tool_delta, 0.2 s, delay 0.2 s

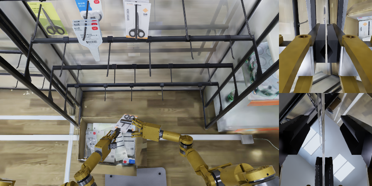R -115 1390 315, -94 21 26, -5 68 -73, 44. L -136 1338 270, 32 71 63, -5 67 -74, 2. Camera 1909, -1 94 35, 100 1 0

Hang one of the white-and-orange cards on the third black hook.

R500499500500500500456 L497500500500500500498
